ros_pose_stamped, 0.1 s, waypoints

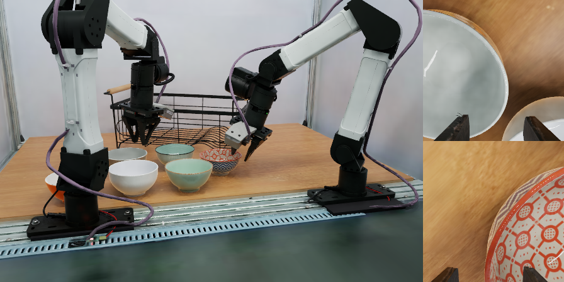R 192 -91 66, 22 26 -94, 60 72 34, 37. L 242 171 110, 6 8 -100, -76 -64 -10, 32. Camera -742 226 371, 94 -24 -26, -24 -97 0
right_pose: {position: {x: 0.1923, y: -0.0907, z: 0.0662}, orientation: {x: 0.337, y: 0.926, z: 0.160, w: 0.061}}
right_gripper: {position: 0.0370}
left_pose: {position: {x: 0.2422, y: 0.1712, z: 0.1101}, orientation: {x: -0.907, y: 0.419, z: -0.008, w: 0.049}}
left_gripper: {position: 0.0322}

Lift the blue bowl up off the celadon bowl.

right_pose: {position: {x: 0.1952, y: -0.0868, z: 0.0497}, orientation: {x: 0.341, y: 0.923, z: 0.167, w: 0.062}}
right_gripper: {position: 0.0365}
left_pose: {position: {x: 0.2389, y: 0.1688, z: 0.1272}, orientation: {x: -0.905, y: 0.423, z: -0.016, w: 0.045}}
left_gripper: {position: 0.0324}
